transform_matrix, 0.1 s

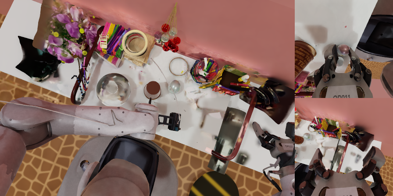R 459 -334 226, 78 24 -58, 30 -95 1, 126. L 308 28 15, 2 -8 -100, -97 -26 0, 33. Camera 313 41 855, 10 4 -99, 39 -92 0
right matrix: 0.545 0.303 0.781 0.459 0.186 -0.953 0.240 -0.334 0.817 0.015 -0.576 0.226; gripper: 0.126
left matrix: 0.260 -0.965 0.025 0.308 -0.962 -0.261 -0.078 0.028 0.081 -0.004 -0.997 0.015; gripper: 0.033

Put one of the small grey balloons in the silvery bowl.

left matrix: 0.260 -0.965 0.027 0.308 -0.962 -0.262 -0.078 0.028 0.083 -0.006 -0.997 0.019; gripper: 0.023
